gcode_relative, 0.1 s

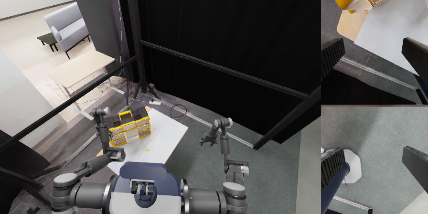R 458 -423 213, -1 0 -100, -1 -100 0, 75. L 450 416 261, -9 1 -100, -4 -100 -1, 75. Camera -101 -67 1355, 65 4 -76, 5 -100 0

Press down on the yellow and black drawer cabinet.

T1 G91 G1 X0.1 Y5.8 Z-1.1
T2 G91 G1 X0.7 Y-2.8 Z5.2 A0.0 B-0.4 C0.1 S34.3
